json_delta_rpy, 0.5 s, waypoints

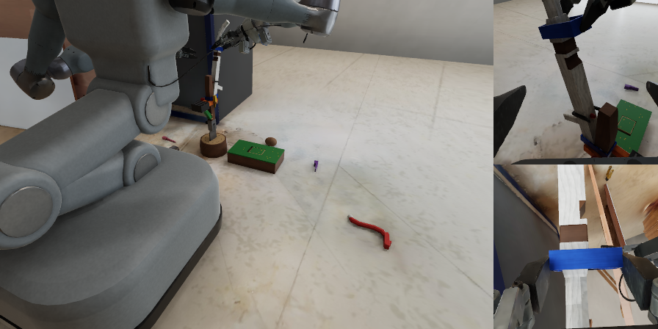R 489 4 472, -6 85 -52, -94 12 31, 58. L 423 68 454, 54 -79 -28, -82 -57 2, 101. Camera -670 -640 755, 76 33 -56, 40 -92 0

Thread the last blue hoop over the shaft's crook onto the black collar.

{"right": {"position": {"x": -8.9, "y": 0.5, "z": -12.0}, "rotation": {"roll": 0.1, "pitch": 0.1, "yaw": -0.2}, "grip": 0.17}, "left": {"position": {"x": 0.5, "y": -0.3, "z": -0.6}, "rotation": {"roll": -0.1, "pitch": -0.1, "yaw": 0.0}}}
